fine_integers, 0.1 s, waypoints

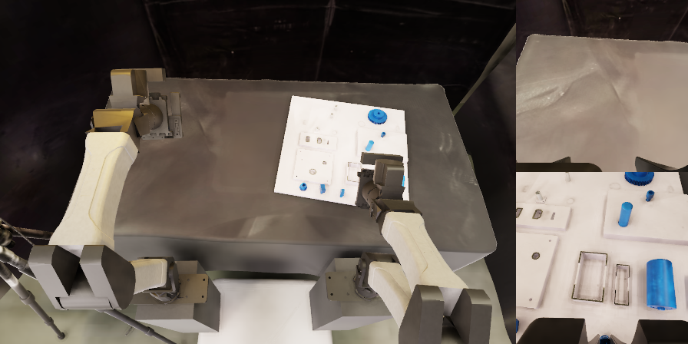R 233 -274 28, 69 -8 -72, -12 -99 0, 10. L 333 248 212, 72 0 -69, 0 -100 0, 73. Camera -145 14 821, 51 0 -86, -1 -100 -1
23270,-27440,2798,28632,-1700,11639,1007,33345,24779,21242,28896,58,12314,7314

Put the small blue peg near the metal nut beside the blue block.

23533,-27510,2603,28615,-1399,11958,0,33329,24774,21202,28904,56,12293,7314
